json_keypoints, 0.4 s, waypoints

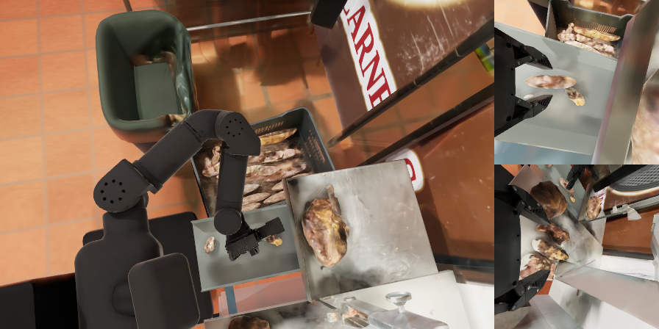R 266 -442 148, 76 30 -58, 37 -93 1, 108. L 320 83 -68, 20 6 -98, 26 -97 -1, 68. Camera 194 59 1148, 13 23 -96, 98 -18 9
{"right": {"points": [174.9, -478.4, 216.8, 242.1, -382.9, 147.1, 290.0, -501.6, 148.1]}, "left": {"points": [296.5, 76.0, 48.9, 331.8, 40.6, -68.7, 308.7, 125.8, -68.2]}}

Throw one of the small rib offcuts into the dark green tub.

{"left": {"points": [298.1, 76.4, 39.4, 333.5, 40.6, -78.2, 310.5, 126.5, -77.7]}}
